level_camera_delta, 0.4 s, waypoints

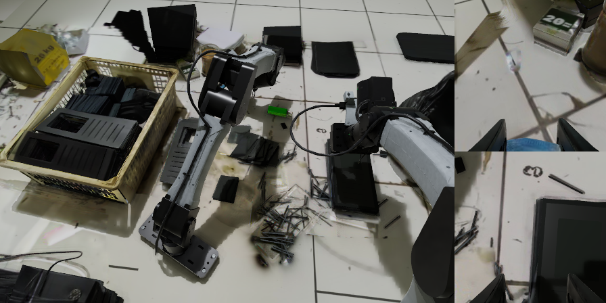R 291 597 445, 3 88 48, 100 0 -5, 46. L -19 657 731, -75 53 40, 49 4 87, 37. Camera 717, 0 82 58, 100 0 0

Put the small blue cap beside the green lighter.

R500500500500500500501 L624489464499540491493
